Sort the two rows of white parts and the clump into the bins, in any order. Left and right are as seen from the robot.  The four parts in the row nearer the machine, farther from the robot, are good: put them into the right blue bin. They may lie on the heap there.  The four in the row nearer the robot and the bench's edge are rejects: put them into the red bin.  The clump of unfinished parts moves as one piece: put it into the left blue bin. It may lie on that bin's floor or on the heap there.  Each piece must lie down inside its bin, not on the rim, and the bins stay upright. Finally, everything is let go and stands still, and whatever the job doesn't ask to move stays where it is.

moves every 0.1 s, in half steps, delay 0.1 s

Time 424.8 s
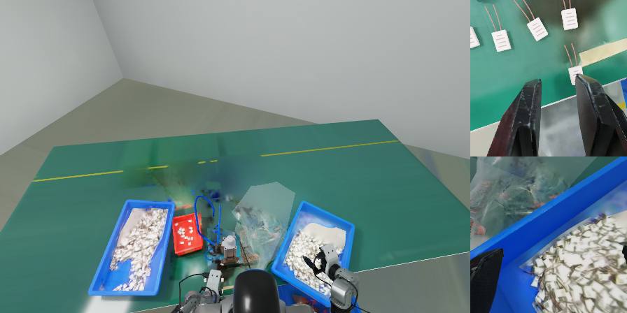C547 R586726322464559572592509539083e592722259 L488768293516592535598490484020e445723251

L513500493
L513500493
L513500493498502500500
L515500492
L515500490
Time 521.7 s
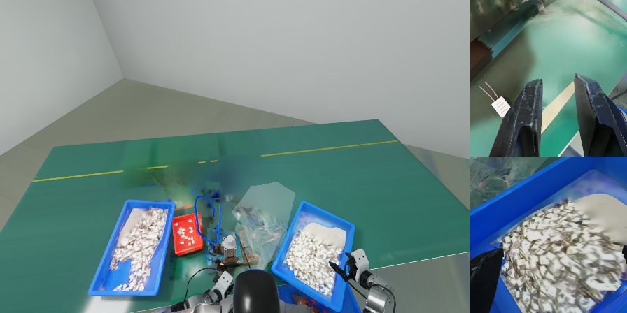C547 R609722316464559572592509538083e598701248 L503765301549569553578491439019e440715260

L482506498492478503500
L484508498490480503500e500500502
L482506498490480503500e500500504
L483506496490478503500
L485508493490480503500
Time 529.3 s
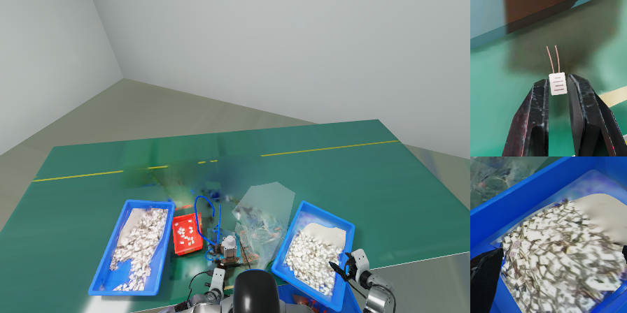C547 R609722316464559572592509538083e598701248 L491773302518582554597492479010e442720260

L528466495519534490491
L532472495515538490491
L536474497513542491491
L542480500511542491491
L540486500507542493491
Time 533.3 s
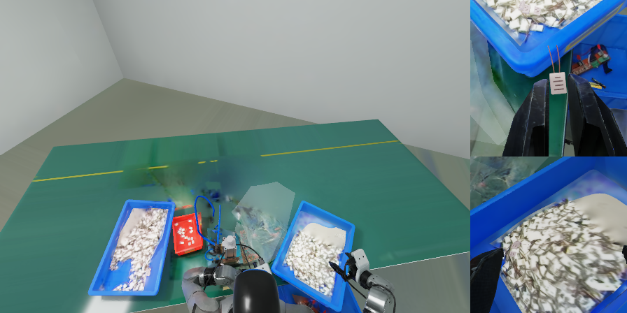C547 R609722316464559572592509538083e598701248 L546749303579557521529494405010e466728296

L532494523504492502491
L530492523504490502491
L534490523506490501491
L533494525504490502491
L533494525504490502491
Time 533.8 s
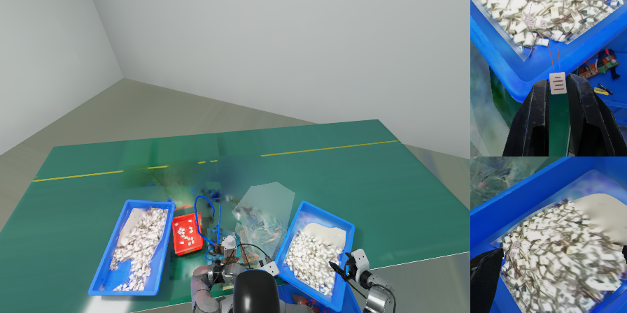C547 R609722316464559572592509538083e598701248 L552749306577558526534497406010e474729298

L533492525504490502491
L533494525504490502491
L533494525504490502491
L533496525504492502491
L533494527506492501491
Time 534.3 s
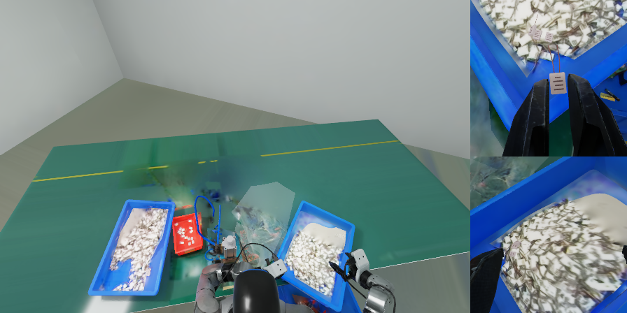C547 R609722316464559572592509538083e598701248 L559749309574560530539499408010e483729299

L531496529506492501491
L535494527504494502491
L533496527504494502491
L535494525504494502491
L533498525502496502491
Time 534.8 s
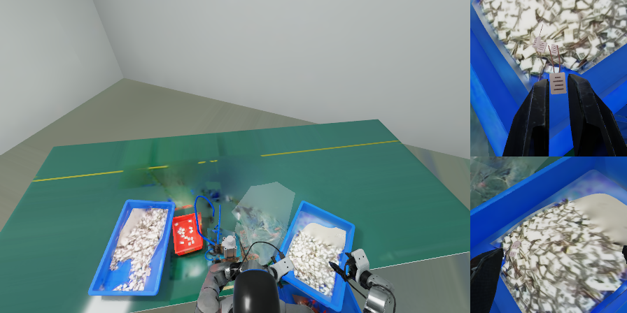C547 R609722316464559572592509538083e598701248 L565751312570563533542502409010e490727300

L533500527502498504491
L533502527502500504491
L535502525502500504491
L534502523502502504491
L532504521502504504491
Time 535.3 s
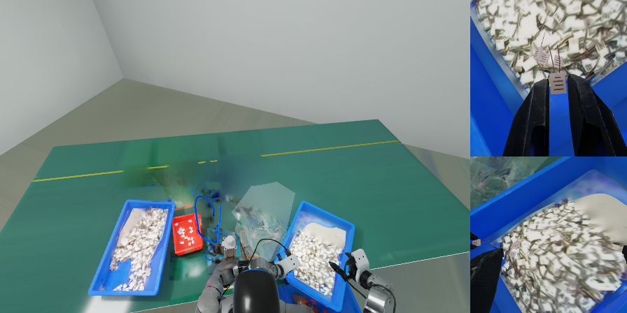C547 R609722316464559572592509538083e598701248 L571753316567567533541504409010e496724302

L526504524500504504491
L526502522
L526500518502502500491
L524500516502504500491
L520500516502506502491
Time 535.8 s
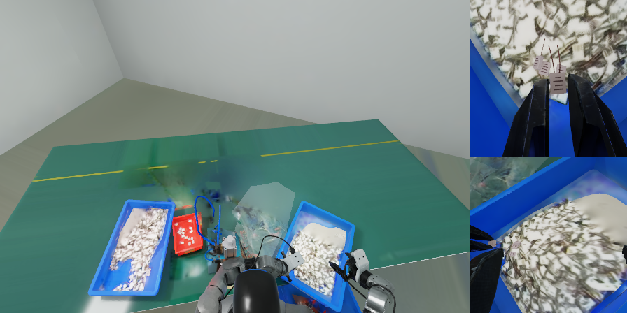C547 R609722316464559572592509538083e598701248 L575757318565570530538504408010e502720302

L520498516502506502491
L519498514502506502491
L517496514
L515496513502504500492
L515494513
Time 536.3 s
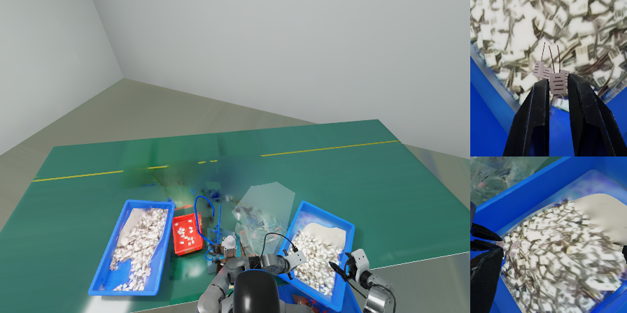C547 R609722316464559572592509538083e598701248 L577760320563573526534504406010e505717302

L515494513504504500492
L515494511
L515492511504504500492
L515492511
L515492511502504500492
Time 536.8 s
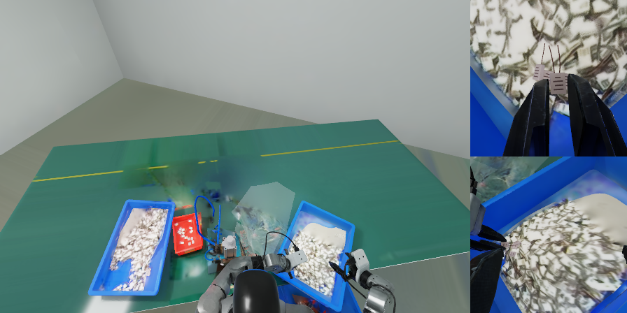C547 R609722316464559572592509538083e598701248 L578761321562574524532504405009e507716302

L513492511502504500492
L511492511504504500492
L511494509504504500492
L513494509504506500492
L513494511504506500492
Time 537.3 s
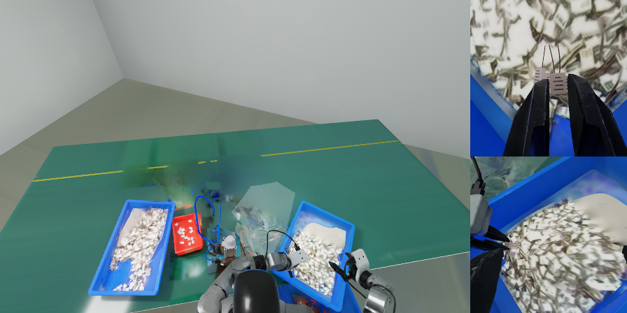C547 R609722316464559572592509538083e598701248 L579763322561576521529504404009e510714301

L513494511504504500492
L511494511
L509492509
L507488509
L509486507
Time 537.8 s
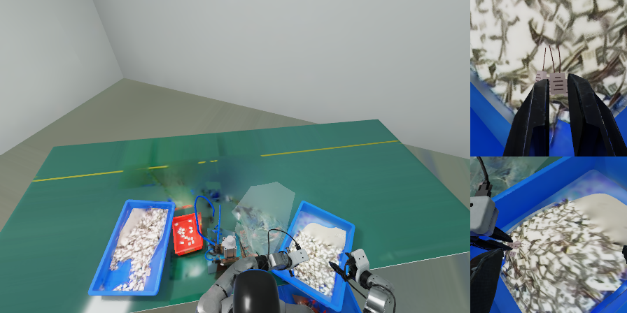C547 R609722316464559572592509538083e598701248 L580764322561577520527503404009e512713300

L509486505
L509488505
L509488505
L509488507
L509488505
L509488505
L509486505
L509486505
L509486505
L509486505
L509486505504502498520
L509488505504502498520
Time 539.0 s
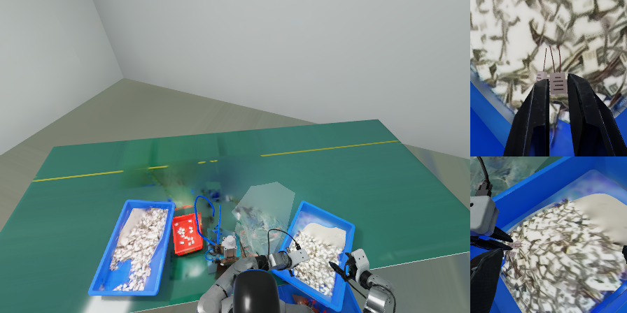C547 R609722316464559572592509538083e598701248 L580764322561577520527504404011e512713300

L506490503504502498515
L506492503
L506492503
L506492503
L506492503
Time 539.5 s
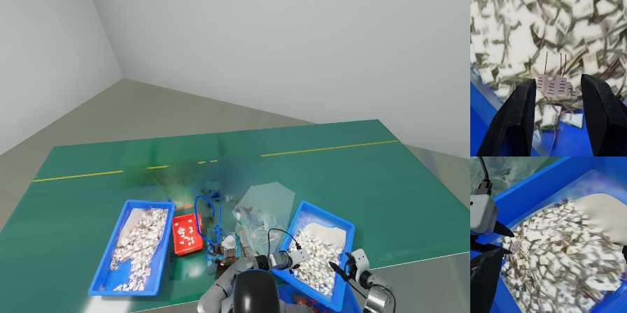C547 R609722316464559572592509538083e598701248 L581763323561576520526504404028e511713300

L500484498504496496500
L495474494505490491500
L497472488503492490500
L500468484501494488500
L497466486503492488500
L492464485503490488500
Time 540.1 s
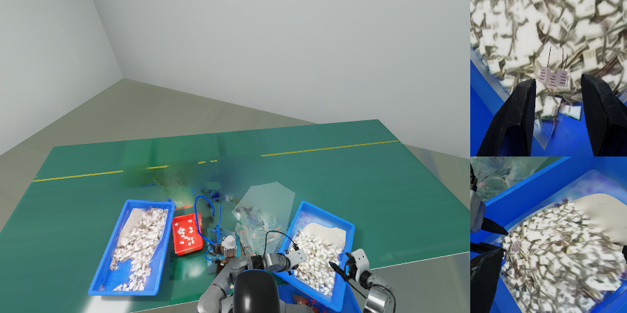C547 R609722316464559572592509538083e598701248 L578761322563573526533506406028e506716302

L490462485505488487500
L490462483503492486500
L486464483503494486500
L485464485503494488500
L488462481503494488500
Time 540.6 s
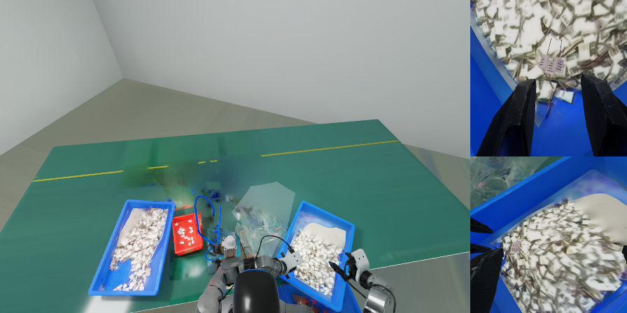C547 R609722316464559572592509538083e598701248 L573756319565569532540505408028e500722302

L491468487503496490500
L495474492501498490500
L497480494501500492500
L498482496499500494500
L498484496
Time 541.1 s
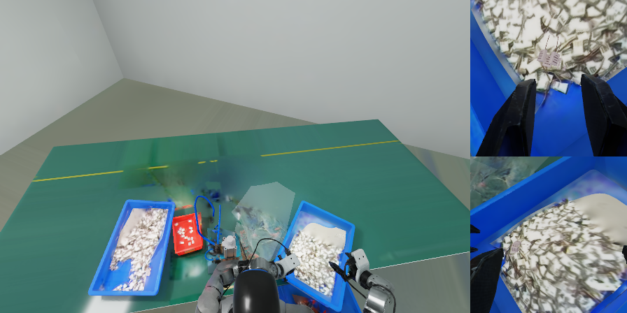C547 R609722316464559572592509538083e598701248 L570753317567566534542505409028e496725301

L500484498499498494500
L500486498499498494500
L498486498501498494500
L498484498501498494500
L500484496501500494500
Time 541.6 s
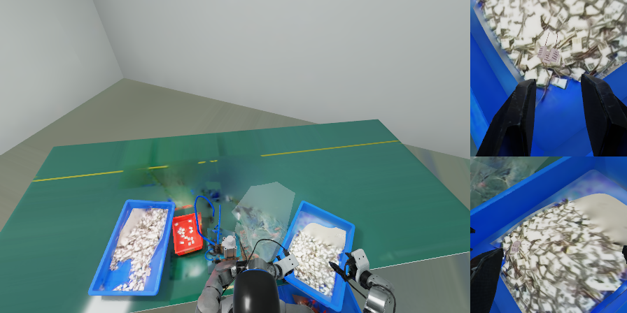C547 R609722316464559572592509538083e598701248 L569752316568565535543504410028e494726301

L500484496499500494500
L498484496499498494500
L498486498499498494500
L500486498499500494500
L502486500
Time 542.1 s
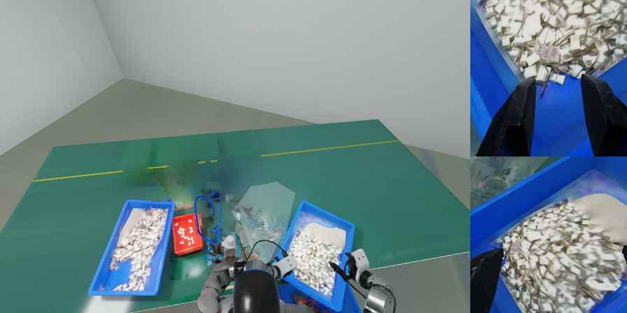C547 R609722316464559572592509538083e598701248 L567751315569564535543504410028e493727301

L504486500
L504488500
L504490502
L504490502
L504490504
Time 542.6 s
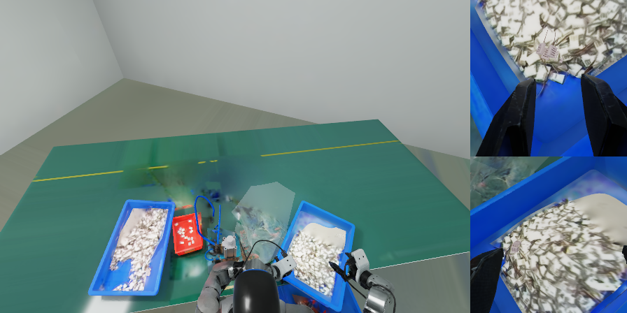C547 R609722316464559572592509538083e598701248 L567751314569563535542503409028e492727301

L504490504
L506490501
L506490501
L506490501
L506488501
L506490501
L506490501
L506490501
L506490501
L506488501
L504490504
L502492502
L502494502
L502494502
L502494502
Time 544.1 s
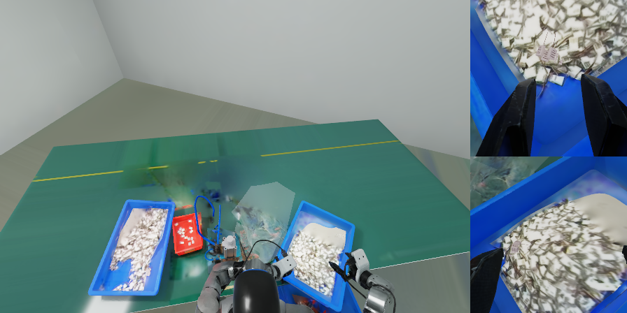C547 R609722316464559572592509538083e598701248 L567750314570563535543503410028e492727301

L502494502
L502494502
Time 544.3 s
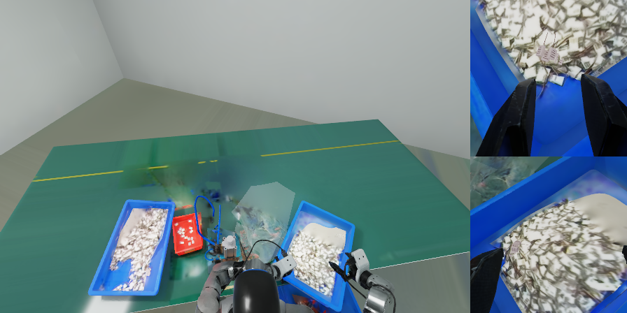C547 R609722316464559572592509538083e598701248 L567750314570563535543503410028e492727301

done
